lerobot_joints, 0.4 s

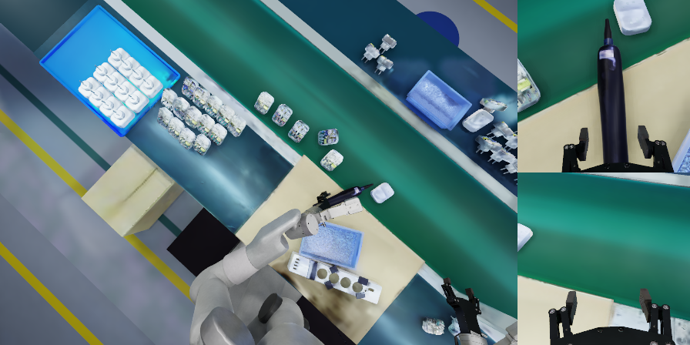R joints -5 13 24 -116 -14 55 53, 460 -328 176, 77 23 -60, 26 -97 -3, 71. L joints 5 12 12 -113 8 63 -24, 425 121 70, 57 -30 -76, -46 -89 1, 58. Camera 273 351 916, 8 6 -100, 65 -76 0
{"right_j1.pos": -4.6, "right_j2.pos": 13.3, "right_j3.pos": 23.9, "right_j4.pos": -115.8, "right_j5.pos": -14.1, "right_j6.pos": 55.4, "right_j7.pos": 53.4, "right_grip.pos": 100, "left_j1.pos": 5.0, "left_j2.pos": 11.7, "left_j3.pos": 12.2, "left_j4.pos": -113.2, "left_j5.pos": 7.8, "left_j6.pos": 63.3, "left_j7.pos": -24.5, "left_grip.pos": 83}

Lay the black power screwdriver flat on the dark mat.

{"right_j1.pos": -4.6, "right_j2.pos": 13.3, "right_j3.pos": 23.9, "right_j4.pos": -115.8, "right_j5.pos": -14.1, "right_j6.pos": 55.4, "right_j7.pos": 53.4, "right_grip.pos": 100, "left_j1.pos": 1.5, "left_j2.pos": 8.5, "left_j3.pos": 13.7, "left_j4.pos": -105.5, "left_j5.pos": 8.6, "left_j6.pos": 59.8, "left_j7.pos": -22.3, "left_grip.pos": 81}
